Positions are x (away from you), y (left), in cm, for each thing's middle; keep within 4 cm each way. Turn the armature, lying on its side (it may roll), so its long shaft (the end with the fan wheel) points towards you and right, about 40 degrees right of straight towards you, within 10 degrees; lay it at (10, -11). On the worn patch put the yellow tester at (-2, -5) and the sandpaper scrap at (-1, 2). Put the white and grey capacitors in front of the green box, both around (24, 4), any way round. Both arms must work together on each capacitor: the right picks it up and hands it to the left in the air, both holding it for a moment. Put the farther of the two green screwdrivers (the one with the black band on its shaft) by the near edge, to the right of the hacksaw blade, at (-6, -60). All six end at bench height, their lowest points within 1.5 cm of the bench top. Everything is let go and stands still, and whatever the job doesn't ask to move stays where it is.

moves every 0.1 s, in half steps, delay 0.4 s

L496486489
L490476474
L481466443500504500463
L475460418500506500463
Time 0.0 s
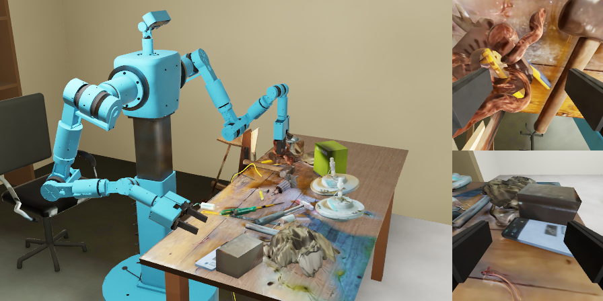C520 R479691594589533470467503406073e339677640 L566693783501600501466501406073e516667807

L469482396501512497476
L465504385501516497491
L461516380502518499500
L461520380504516499500e491490450
L459522381504516501500e496486455
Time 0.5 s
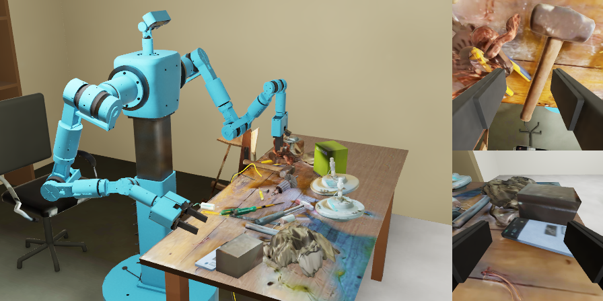C520 R479691594589533470467503406073e339677640 L561685770502600501464502407040e517664797

L460522385504518501500
L460520383504518499500
L459520381504518499500
L463522392504516499500e506466457
L468526405502514499500e514464469
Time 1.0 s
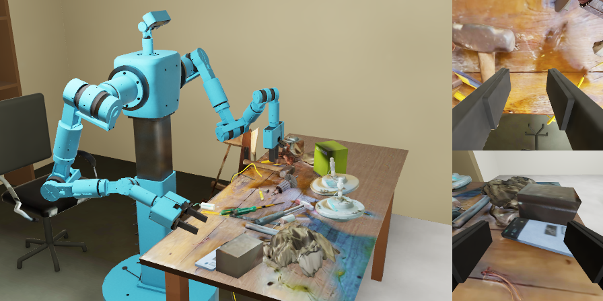C520 R479691594589533470467503406073e339677640 L552689739503600504451505413036e514661781

L482524445502510499500
L488520472
L493514488e511492502
L494506496e513492506
hold
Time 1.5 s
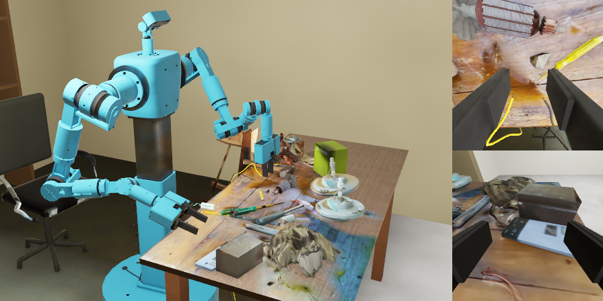C520 R479691594589533470467503406073e339677640 L543695712505600506440508420036e513654768

L497504497
L497504497
L497502497
L497502497
L495504498
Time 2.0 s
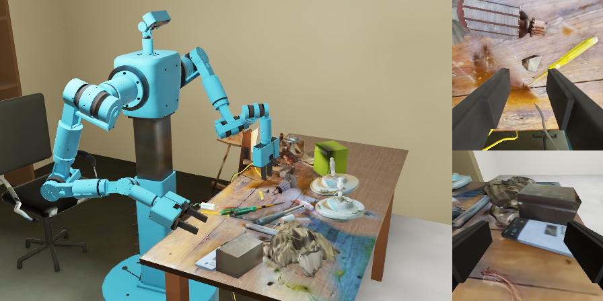C520 R479691594589533470467503406073e339677640 L543697709505600506439508421036e515653768

L495504498
L497504497
L497504497
L497504497
L495504498
L496510495502512499500
L497518492503522501500
L497532492501528502500
L499544492500532500500e517502524
L499550498500522500500e512504521
L501554504502510499500
L500544500
L496536501
L496524501
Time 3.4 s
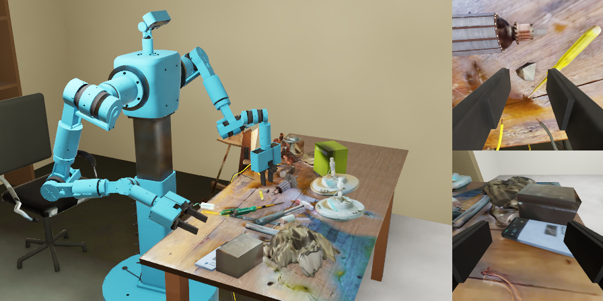C520 R479691594589533470467503406073e339677640 L543704707507600505424508436036e517653771

L496514499
L495508498501502502495
L495504498501502502495
L495504498500500500491
L495504498500500500491
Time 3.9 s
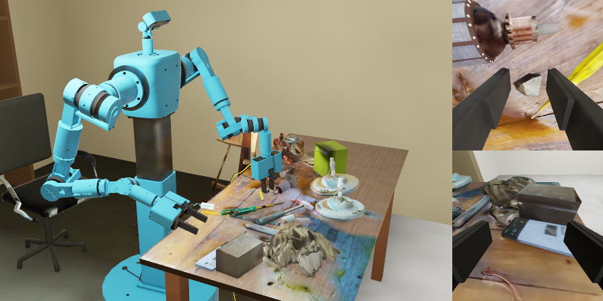C520 R479691594589533470467503406073e339677640 L544712708507600505422509438036e516655773

L495504498501502502491
L496504499501502502491
L497504497500500500491
L497504497500500500495
L495504498500502500495
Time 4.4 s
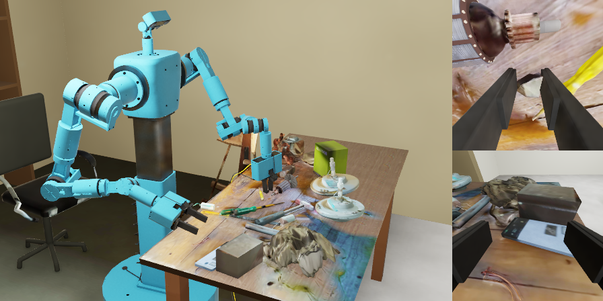C520 R479691594589533470467503406073e339677640 L544712708507600506422509438022e516655773

L495504498498502501495
L496504499499500503506
L496504499
L495504498
L495504498
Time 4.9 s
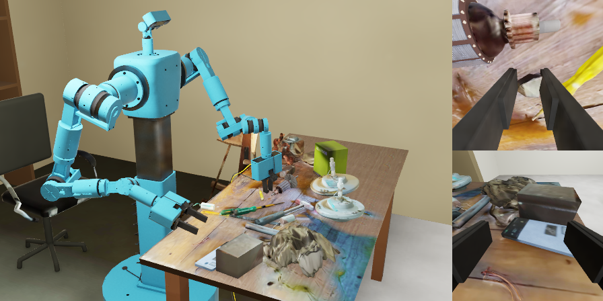C520 R479691594589533470467503406073e339677640 L544712708507600506422509438022e516655773

L495504498
hold
L498486501500498500500
L498470505500494500500
L496452525500476500500
L492436543498460501500
L487454571496448501500
L485474593498436501500
L481492605500434500500
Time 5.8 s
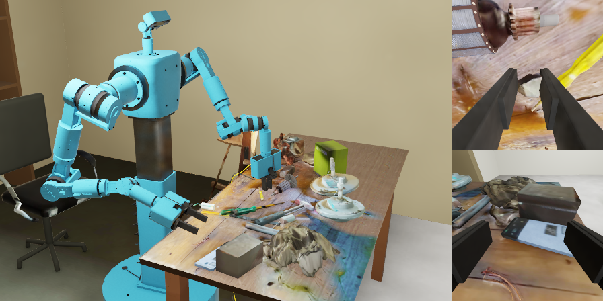C520 R479691594589533470467503406073e339677640 L543708710506600507425509434022e516656774

L479502607498434501500e476550564
L477510608501434502500e475546566
L481514607503436501500
L484536585500444500500
L486556567500452500500
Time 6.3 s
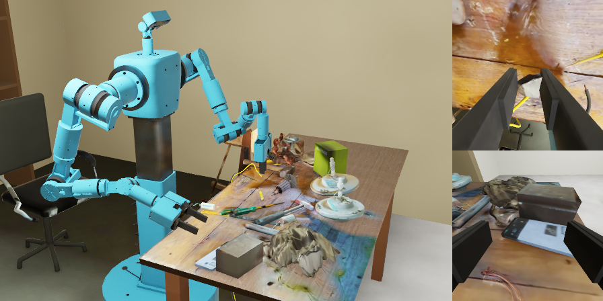C520 R479691594589533470467503406073e339677640 L540699730503600507467508406022e512664781

L492554541503470501500
L496548518503486501500
L496528508
L497514503e504502516
L500506500e507498512
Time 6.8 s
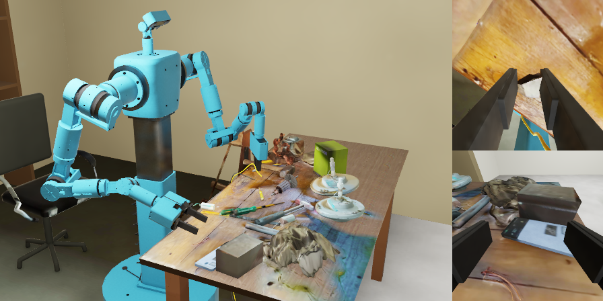C520 R479691594589533470467503406073e339677640 L535707756498600508526508404021e502676796

hold
L500500500500500500500
hold
hold
hold
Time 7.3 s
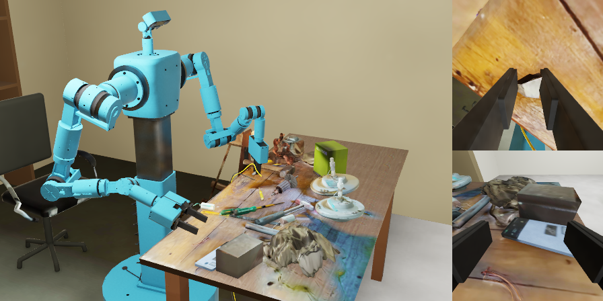C520 R479691594589533470467503406073e339677640 L535711758497600508531509405021e499678800

L500498500500500500518
L500498500500500500518
L502500499500500500509
hold
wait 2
L499484498
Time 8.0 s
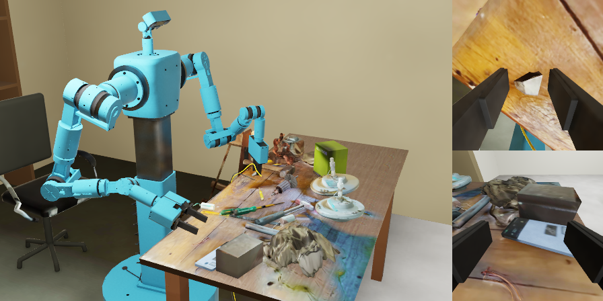C520 R479691594589533470467503406073e339677640 L535711758497600508531509405039e500678799

L499470496500504500500
L501450478498520501492
L502436463496534501492
L505450437494552502500
L504468418495568504500e560450476
L505482409496570501500e562446478
L506490406496570501500
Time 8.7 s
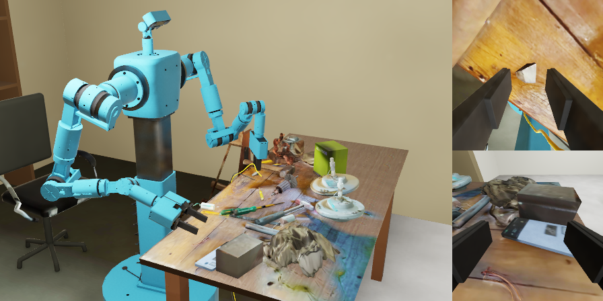C520 R479691594589533470467503406073e339677640 L535703755497600508521509403032e504675796

L504494405496572501500
L506494404496572501500
L504494405496570501500
L505494402496570499500
L505494402497570499500
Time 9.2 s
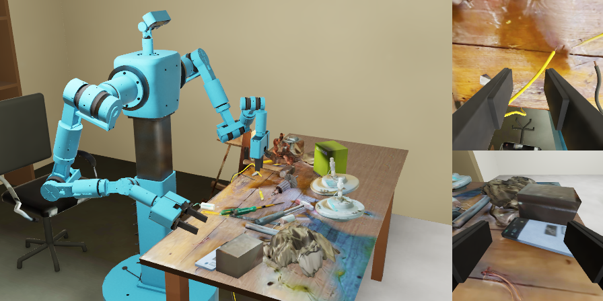C520 R479691594589533470467503406073e339677640 L535697734498600505463504407031e516663788

L503492403497570499500
L504500416497562499500e490454436
L504506428497552499500e481466441
L498510454498532501500
L499510479500514500500
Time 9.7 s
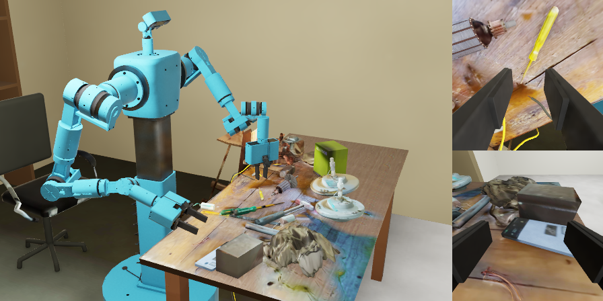C520 R479691594589533470467503406073e339677640 L536696707499600502411500454031e523648774

L499506492
L499500498
hold
hold
L500510500
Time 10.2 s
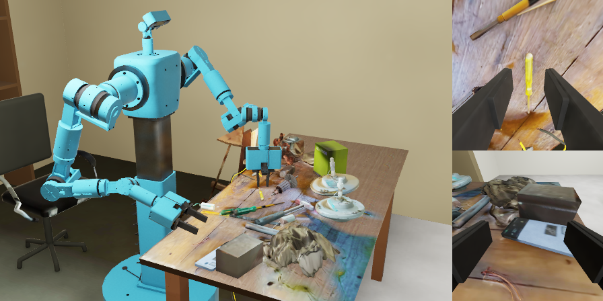C520 R479691594589533470467503406073e339677640 L537698691500600500400500494031e521639762

L500516500
L500532500
L500546500500498500500
L498548501e475528496
L498546501e472528493
L496536499
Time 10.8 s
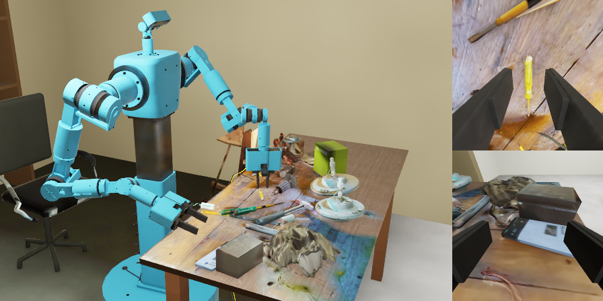C520 R479691594589533470467503406073e339677640 L537700690500600499400500494031e520640762

L498526501
L500516500
L500508500
L500504500502500499470
L500502500500500500470e492506496
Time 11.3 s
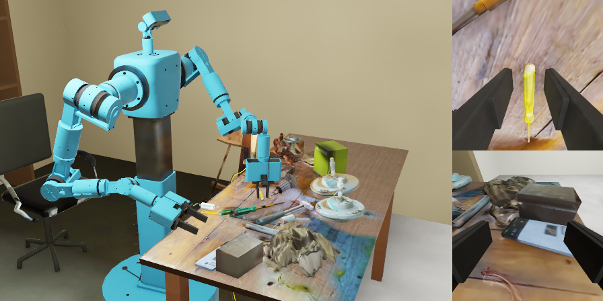C520 R479691594589533470467503406073e339677640 L537711690500600500400500494031e516645762

L500500500500500500483
L498500501500500500490
L499500498500500500490
L500500500500500500490
hold
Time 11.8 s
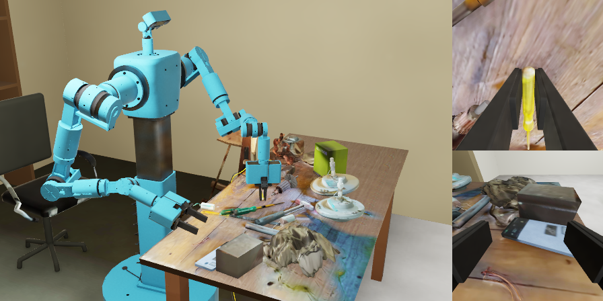C520 R479691594589533470467503406073e339677640 L537713690500600500400500494011e515646761

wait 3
L501484502
L499470504
L495450521500494500490
L492436541500490500490
L485454569500488500490
L478474593500484500490
L476492604498484501490
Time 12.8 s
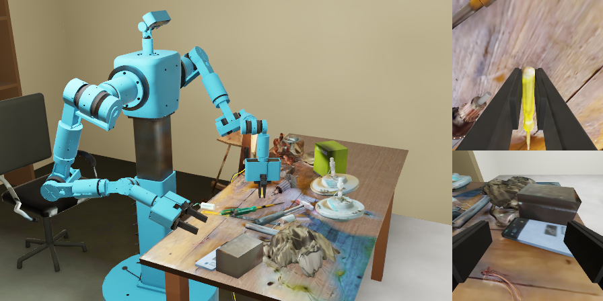C520 R479691594589533470467503406073e339677640 L536709692500600501400500493011e516647763

L475502607498484501490
L475522602500484500490
L476536592500486500490
L485546563500490500490e460552553
L490554538500492500490e457544535
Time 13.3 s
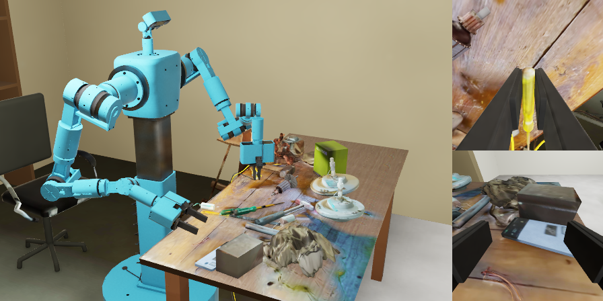C520 R479691594589533470467503406073e339677640 L531699714500600500402500479011e517658778

L492542518
L496526508
L501514502
L500508500e485508493
Le486508490
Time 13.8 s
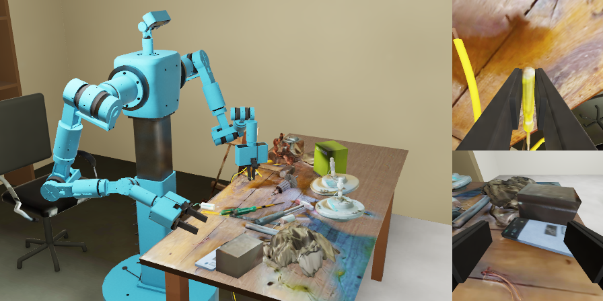C520 R479691594589533470467503406073e339677640 L527709731501600500405500469011e510671793

hold
hold
hold
L500500500500500500518
L500500500500500500518
